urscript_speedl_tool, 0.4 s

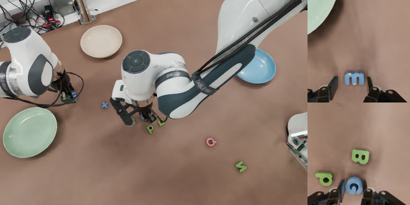R -35 736 288, 1 100 -1, -60 1 80, 31. L -336 735 377, 1 100 -1, -31 1 95, 51. Camera 759, 0 91 42, 100 -1 0

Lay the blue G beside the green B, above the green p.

speedl(in_tool([0.000, 0.001, 0.001, -0.01, 0.00, -0.01]), a=5) # right
rq_move(118) # right
speedl(in_tool([0.000, 0.000, 0.001, 0.00, 0.01, -0.02]), a=5) # left
rq_move(221) # left
